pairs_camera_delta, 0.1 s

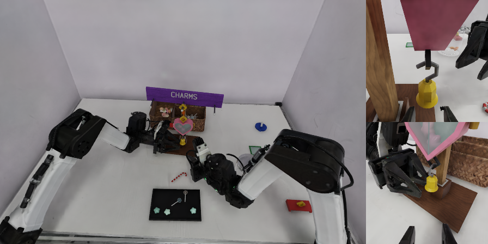R 35 131 782, -50 -35 79, 86 -33 40, 27. L -23 90 853, 98 20 -2, -15 64 -76, 30. Camera 691, 2 -74 -67

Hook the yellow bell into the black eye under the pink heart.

R: position x=+0 y=+0 z=+0 grip=-1 | L: position x=+3 y=-17 z=-12 rotation rx=+3.4 ry=+1.8 rz=-1.1
